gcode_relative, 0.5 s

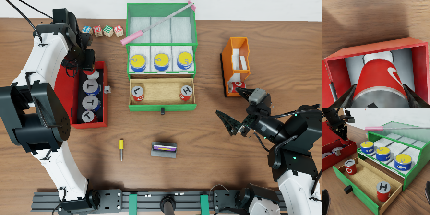R 277 -168 236, 66 73 -21, 74 -67 1, 93. L 464 300 94, 20 -1 -98, -8 -100 -1, 44. Camera 72 39 785, 32 -2 -95, 0 -100 3

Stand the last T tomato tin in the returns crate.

T1 G91 G1 X0.0 Y0.0 Z0.0 A0.0 B0.0 C0.0 S93.7
T2 G91 G1 X-1.8 Y-0.5 Z-13.7 A-0.6 B2.2 C-0.2 S0.0
